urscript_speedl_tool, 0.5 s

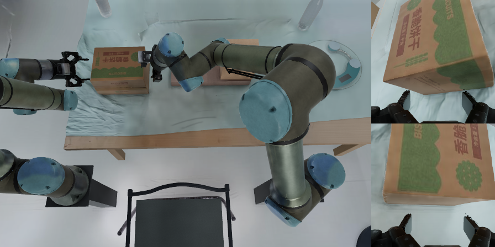R -150 894 636, -33 88 35, -3 -38 92, 78. L -440 898 632, 53 70 48, 2 56 -83, 78. Camera 993, -1 92 39, 100 1 0

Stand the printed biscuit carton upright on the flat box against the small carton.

speedl(in_tool([0.003, -0.013, 0.030, 0.00, 0.00, 0.00]), a=5) # right
rq_move(27) # right
speedl(in_tool([-0.004, 0.019, 0.029, 0.00, 0.00, 0.00]), a=5) # left
rq_move(27) # left
